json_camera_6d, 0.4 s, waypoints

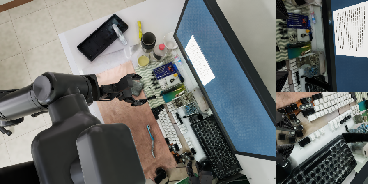R 297 387 1087, 5 -43 90, 100 8 -1, 29. L 36 -16 1016, 79 -7 61, 25 94 -22, 105. Camera 1199, 0 -21 -98
{"right": {"position": [0.297, 0.387, 1.087], "rotation": [0.069, -0.898, -0.434, 0.996, 0.083, -0.014], "gripper": 0.029}, "left": {"position": [0.036, -0.016, 1.016], "rotation": [0.558, -0.331, -0.761, 0.255, 0.941, -0.222], "gripper": 0.105}}

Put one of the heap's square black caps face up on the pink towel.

{"right": {"position": [0.295, 0.393, 1.119], "rotation": [0.069, -0.898, -0.434, 0.996, 0.083, -0.015], "gripper": 0.027}, "left": {"position": [0.036, -0.016, 1.016], "rotation": [0.558, -0.331, -0.761, 0.255, 0.941, -0.222], "gripper": 0.105}}
